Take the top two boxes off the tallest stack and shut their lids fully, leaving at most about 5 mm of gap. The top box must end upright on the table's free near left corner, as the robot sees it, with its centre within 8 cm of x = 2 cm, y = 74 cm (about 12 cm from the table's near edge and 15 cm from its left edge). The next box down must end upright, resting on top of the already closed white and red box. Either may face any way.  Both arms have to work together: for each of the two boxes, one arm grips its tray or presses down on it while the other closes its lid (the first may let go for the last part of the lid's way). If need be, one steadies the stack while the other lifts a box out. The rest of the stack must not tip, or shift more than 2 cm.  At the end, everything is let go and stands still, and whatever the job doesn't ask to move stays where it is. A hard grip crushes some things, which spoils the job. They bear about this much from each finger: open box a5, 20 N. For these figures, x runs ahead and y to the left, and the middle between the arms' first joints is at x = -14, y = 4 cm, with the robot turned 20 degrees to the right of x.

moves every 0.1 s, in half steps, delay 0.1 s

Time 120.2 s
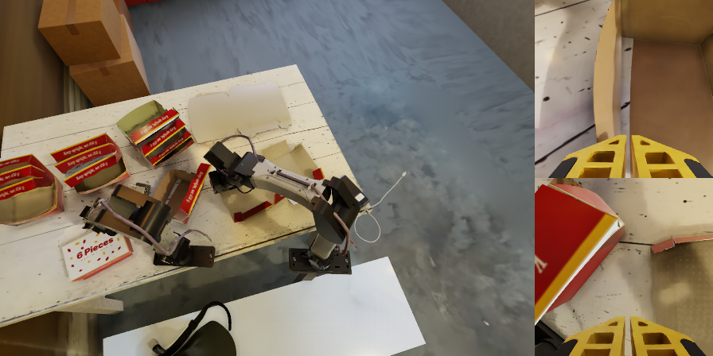C562 R467710353458587526586529543002 L408733347534565567594479472002

hold
hold
hold
hold
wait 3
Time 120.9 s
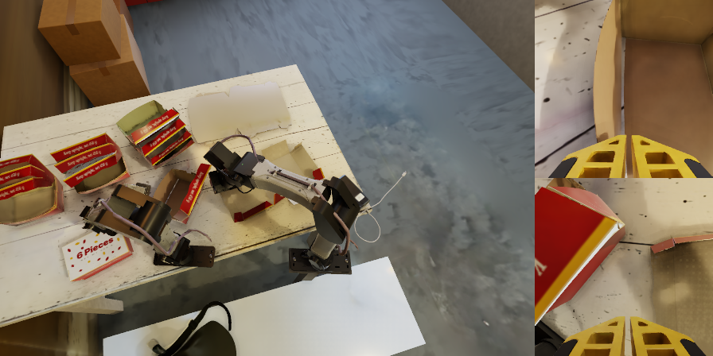C562 R467710353458587526586529543002 L408733347534565567594480471002

R479498505
R460496511
R438492513498502499500
R431492515
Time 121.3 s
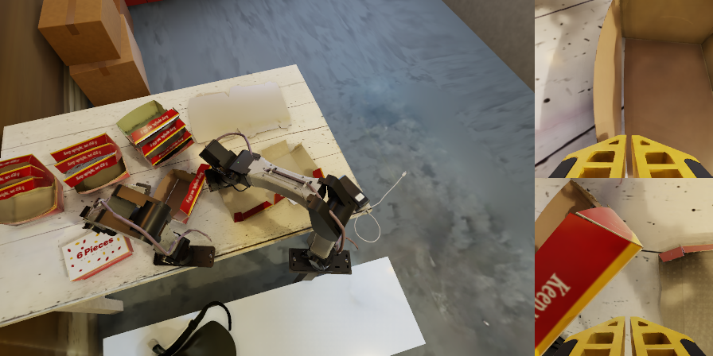C562 R461709355457587525585529544002 L408733347534565567594481471002

R447494512
R444494514
R438494513499506497500
R438496513
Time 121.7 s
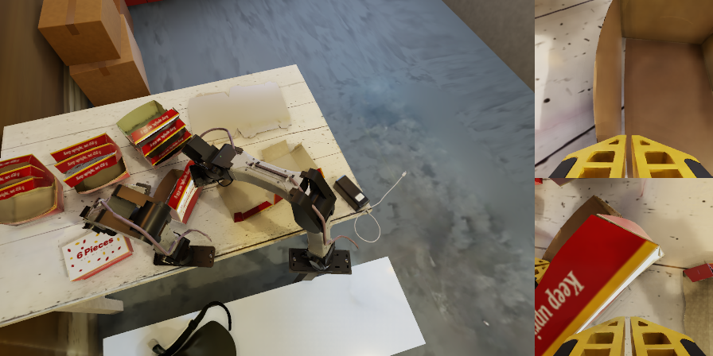C562 R449706357457587525585530544002 L408733347534565567594481471002

R441510510
R445516512
R454518511
R463524508
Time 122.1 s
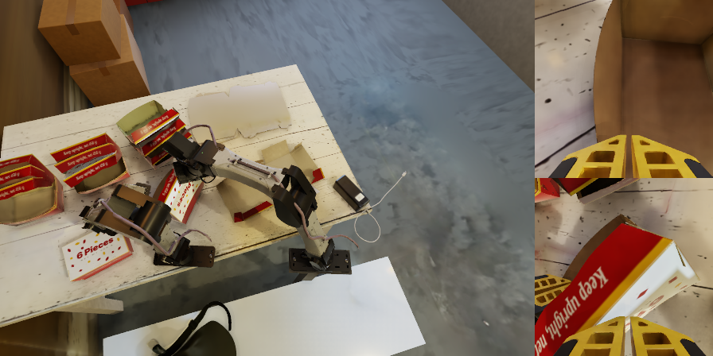C562 R438707359456586525585530543002 L408733348534565567594481471002

R470524506
R475524506
R482524504
R486522503
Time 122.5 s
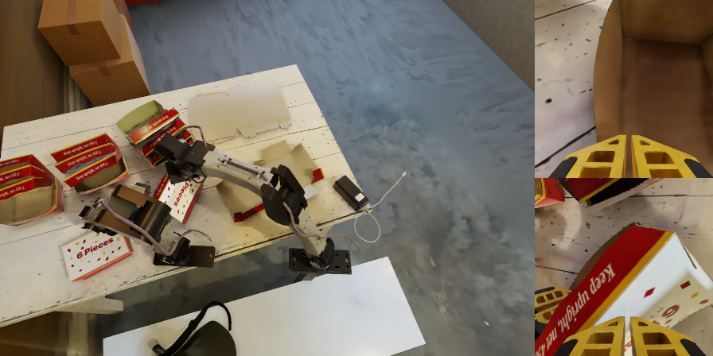C562 R433710360456586525585530543002 L408733348534565567594481471002

R489520502
R489520500
R489522500
R489522500
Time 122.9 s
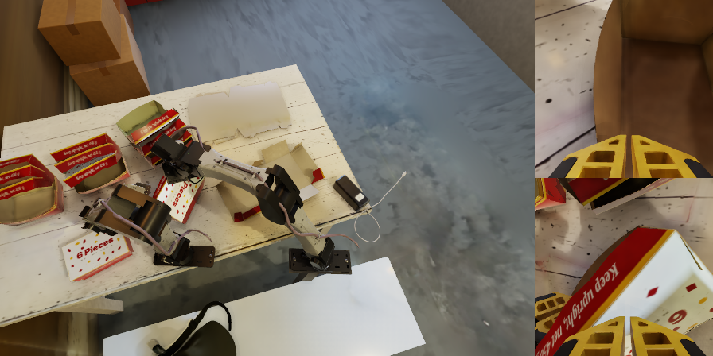C562 R430711361456586526585530543002 L408733348534565567594481471002

R493522502
R497518501
R500516500
R502516501
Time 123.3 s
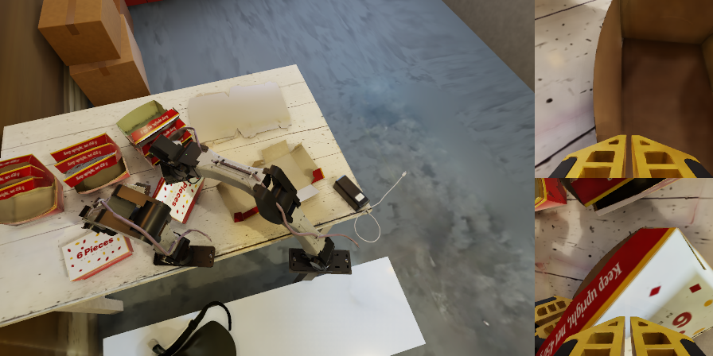C562 R429712361456586526585530543002 L408733348534566567594481471002

R503516499
R503516499
R503516499
R503516499
R503514499
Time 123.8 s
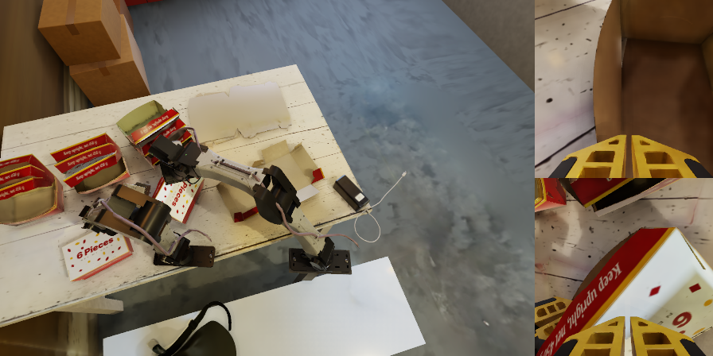C562 R429712361457586526586530542002 L408733348534566567594481471002

R503514499
R503514499
R501512498
R501512498
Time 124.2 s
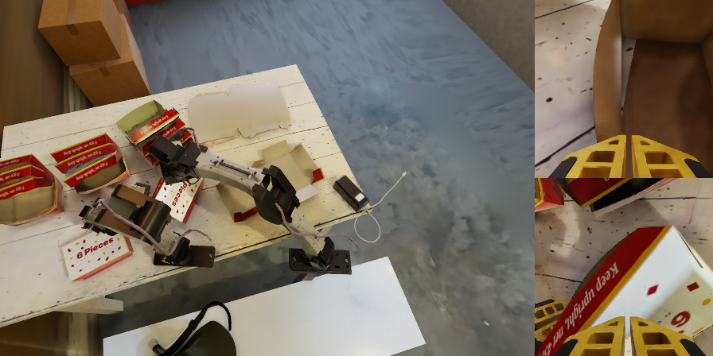C562 R429713361458587526586529542002 L408733347534566567594481471002

R501510498
R501510498
R501510498
R501510498
R501508498
R501508498
R501508498
R501508498
R501508498
R501508498
R501508498
R501508498
R501506498
R501506498
R519492501
R537478503
R561464503504492499519
R578442503510486502519
R578412503519474511509
R569386504529464519500
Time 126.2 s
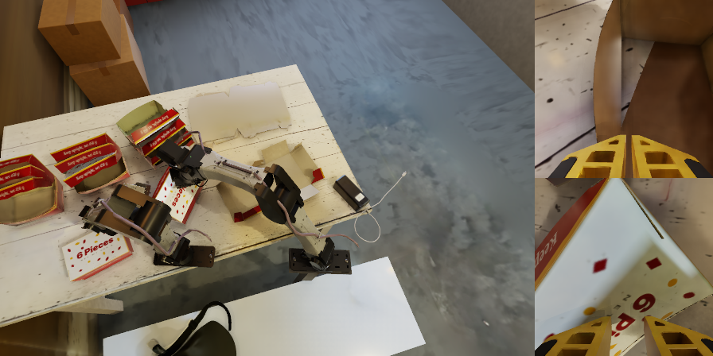C562 R439719360465591522586522545020 L408733348534566567594482471002

R568376501535458521500
R568382499537454520500
R570396496537452516500
R572404494538450514500
